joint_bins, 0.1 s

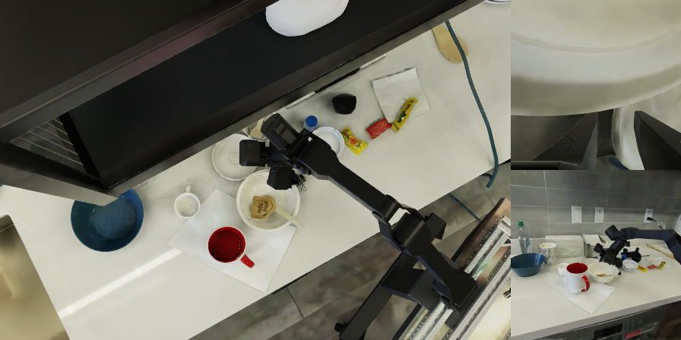R joints -1 142 129 -49 -15 -126, 594 38 24, 47 26 -84, 64 56 53, 21. Camera 466 217 1358, 8 -11 -99, -78 -62 0

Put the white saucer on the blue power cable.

128 129 128 128 128 128 63
